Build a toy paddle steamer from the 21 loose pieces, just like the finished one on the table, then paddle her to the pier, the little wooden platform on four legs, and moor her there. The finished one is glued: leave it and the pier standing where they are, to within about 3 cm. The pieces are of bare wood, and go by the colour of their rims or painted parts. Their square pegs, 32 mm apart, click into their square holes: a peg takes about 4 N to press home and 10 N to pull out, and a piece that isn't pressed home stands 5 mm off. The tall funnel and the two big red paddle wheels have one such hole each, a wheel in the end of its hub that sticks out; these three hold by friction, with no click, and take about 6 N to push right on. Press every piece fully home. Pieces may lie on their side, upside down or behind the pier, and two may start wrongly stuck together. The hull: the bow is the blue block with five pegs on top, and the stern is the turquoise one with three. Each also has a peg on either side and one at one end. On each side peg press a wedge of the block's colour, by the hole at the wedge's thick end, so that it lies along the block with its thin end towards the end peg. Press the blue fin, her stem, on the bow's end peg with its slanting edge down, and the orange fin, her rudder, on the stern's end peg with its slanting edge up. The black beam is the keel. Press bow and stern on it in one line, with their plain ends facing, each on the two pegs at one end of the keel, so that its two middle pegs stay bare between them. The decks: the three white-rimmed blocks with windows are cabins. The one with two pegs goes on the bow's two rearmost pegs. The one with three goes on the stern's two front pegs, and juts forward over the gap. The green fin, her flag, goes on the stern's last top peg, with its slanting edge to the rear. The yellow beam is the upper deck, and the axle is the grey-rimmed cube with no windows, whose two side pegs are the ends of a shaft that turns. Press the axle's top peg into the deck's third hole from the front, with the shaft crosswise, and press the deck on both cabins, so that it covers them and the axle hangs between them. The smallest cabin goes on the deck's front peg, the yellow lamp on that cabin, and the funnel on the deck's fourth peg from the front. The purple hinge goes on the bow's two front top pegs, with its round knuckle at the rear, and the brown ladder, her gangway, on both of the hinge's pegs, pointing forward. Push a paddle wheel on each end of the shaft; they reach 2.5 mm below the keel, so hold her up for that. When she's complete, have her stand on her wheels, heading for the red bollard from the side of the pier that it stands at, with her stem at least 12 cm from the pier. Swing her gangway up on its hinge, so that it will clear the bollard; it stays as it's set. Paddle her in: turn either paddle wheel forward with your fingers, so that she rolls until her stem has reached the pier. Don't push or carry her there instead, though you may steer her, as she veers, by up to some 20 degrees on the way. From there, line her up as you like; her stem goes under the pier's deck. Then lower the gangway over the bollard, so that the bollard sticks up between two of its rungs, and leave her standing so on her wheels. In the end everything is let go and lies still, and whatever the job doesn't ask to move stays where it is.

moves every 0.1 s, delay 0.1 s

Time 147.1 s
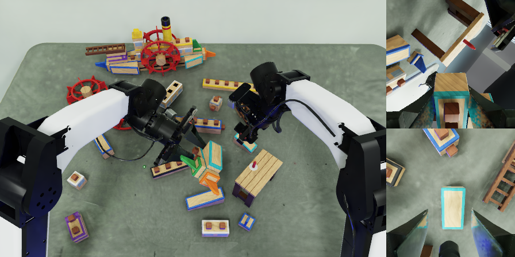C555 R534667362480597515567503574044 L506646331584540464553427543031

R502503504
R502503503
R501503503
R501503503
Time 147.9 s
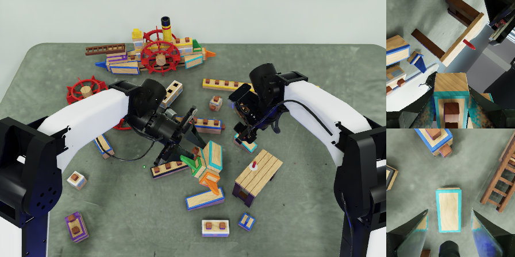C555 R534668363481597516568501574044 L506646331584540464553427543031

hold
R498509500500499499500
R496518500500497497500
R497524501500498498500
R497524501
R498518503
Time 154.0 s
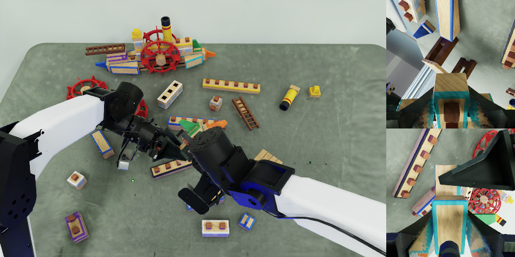C555 R499639333469567568433434534031 L494651335584549478490555583031

hold
hold
hold
R500501501500500501490
R500502502
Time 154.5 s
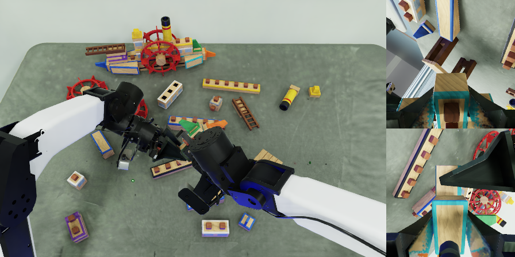C555 R499639333469567567432434534031 L494651335584549478490555583031

R500501502
R499501502
R499501503
R499501504
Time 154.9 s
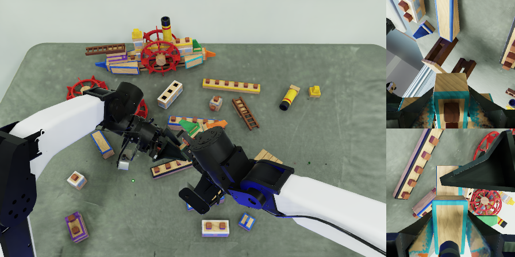C555 R499640334468567567433434534031 L494651336584549478490555583031

R501502505 L501497498
R502502506 L503494496499501498490
R504503507501502500490 L504492493498502496490
R505504508502503499490 L506488490498503494490
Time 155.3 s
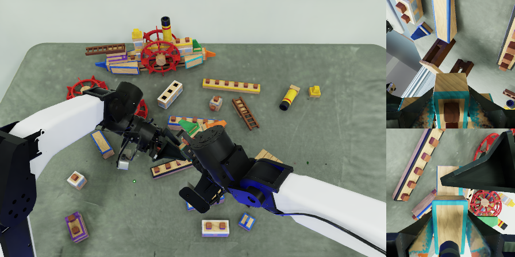C555 R498641334467567566433434533031 L494652336584551479488554583031

R506504509502504498490 L507487489498503494490
R507504510501504498490 L508485488497503493490
R507503510502504498490 L508484488497504493490
R507503509502504498490 L509484487497504492490
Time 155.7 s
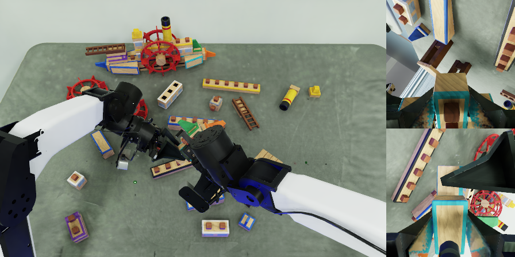C555 R498641335466567566433434533031 L493652337583552480487554583031

R505501507502503499490 L506489491498503495490
R502498504501502500490 L504495496498501497490
R502498504 L504494495498501497490
R502499504 L504494495498502497490
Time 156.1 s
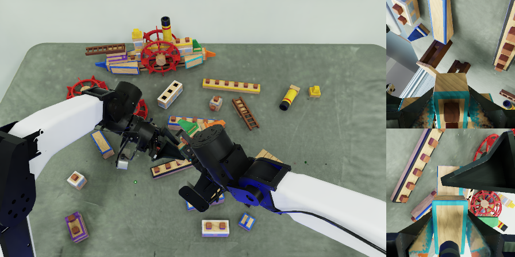C555 R498641335466568566432434533031 L493652337583552480487554583031

R502499504 L505494495499502496490
R502500504 L504494494499502496490
R502500503 L504494494499502496490
R502499503 L504493494499502497490
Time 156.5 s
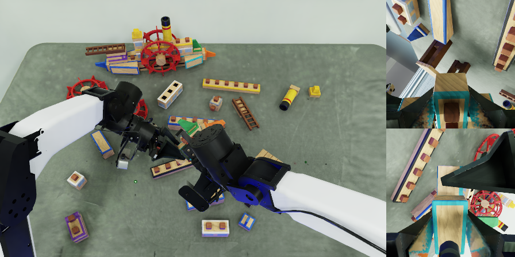C555 R498641335467568566432434533031 L493652337583552480487554583031

R502499503 L504494494498502497490
R502499503 L504494494498502497490
R502499503 L504494495499501497490
R502499503 L504494495499501497490
R502499503 L504494495499501497490
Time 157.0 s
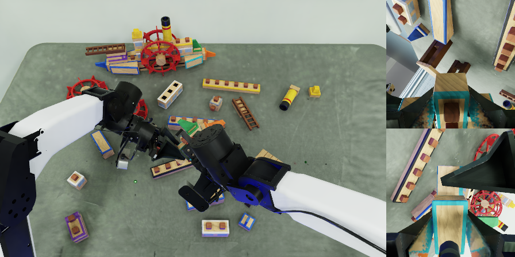C555 R498641335467568566433434533031 L493652337583552480487554583031

R502499504 L504495495498501497490
R502499504 L504495496498501497490
R502499504 L504494496498502497490
R503496499 L504495496498501497490
R503493493 L504495496499501497490
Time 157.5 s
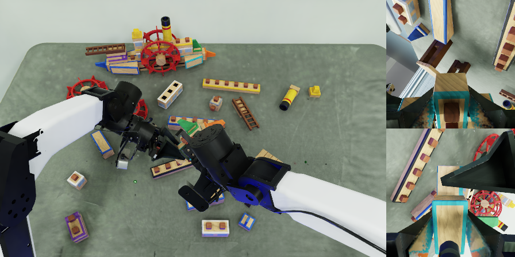C555 R498641335467567566433434533031 L493652337583551479487554583031

R503494495 L503496496
R502497499
R501499502 L499501502
R501500502 L500502502
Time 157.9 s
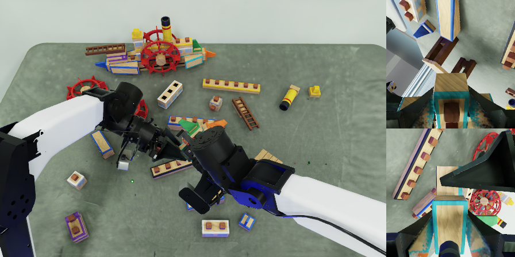C555 R498639333467567567433434534031 L494651335584549478490555583031

R501500503 L500502501
R501500503 L499501501
R500501504
R500501504
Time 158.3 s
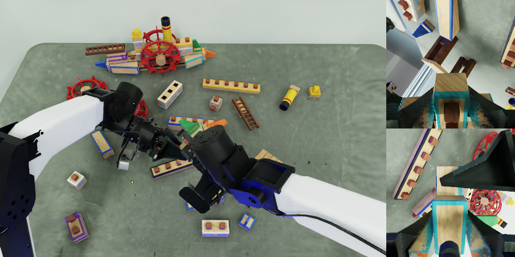C555 R499640334467567566433434534031 L494651336585549478490555583031

R501502505 L500500498499501500490
R502502506 L502497496
R503503507502501499490 L503494494498502497490
R505504509502503498490 L505491491498503496490
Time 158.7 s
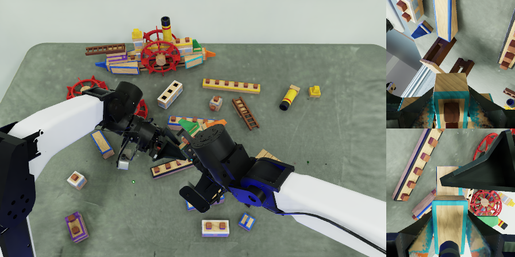C555 R498640334467567566433434534031 L494651336584550479488554583031

R506504510502503498490 L506489490497503495490
R507504510502504498490 L507488489497503494490
R507503511503504498490 L508487489497504493490
R507503511503504498490 L508487489496504493490
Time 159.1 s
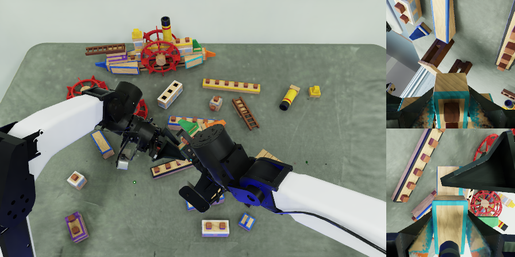C555 R498641334466568566433434534031 L493652336583551479487554583031

R505501508502502499490 L505492493498502495490
R502499505502501500490 L503497496499501497490
R502499504 L503497496499501497490
R503498505 L504495496499501497490
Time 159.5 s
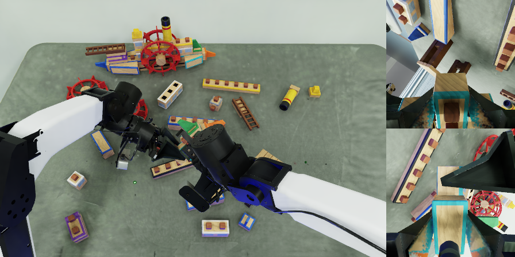C555 R498641335466568565433434533031 L493652337583552480487554583031

R503498505 L504495496498501497490
R503498505 L504495496499502497490
R503498505 L503495496499502497490
R503498505 L503495496499502497490
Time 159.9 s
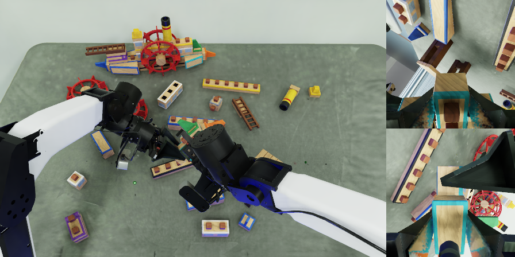C555 R498641335466567565433434533031 L493652337583552480487554583031

R503499505 L503495496499502497490
R503499505 L503495496498501497490
R503499505 L504495496498501497490
R503499505 L504495496498501497490
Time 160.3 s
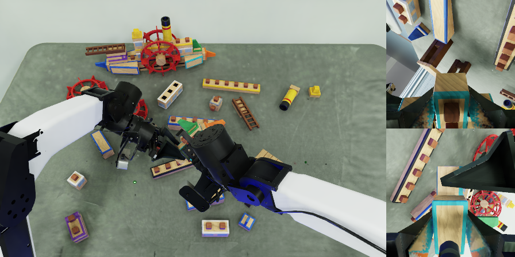C555 R498641335466567566433434533031 L493652337583552480487554583031

R503499505 L503495496499501497490
R503499505 L503496496499502497490
R503499505 L503496496499502497490
R503496500 L503496496499501498490
R503493495 L503496496
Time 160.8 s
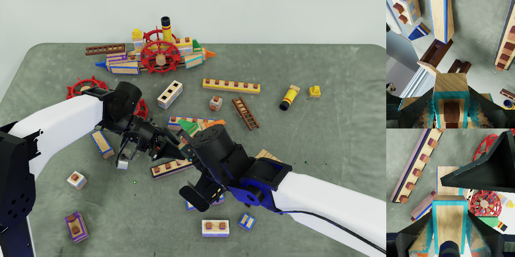C555 R498641335466567566433434533031 L493652337584551480487554583031

R503493493 L502497497
R501494493
R500496495 L499502502
R500498497 L498503504
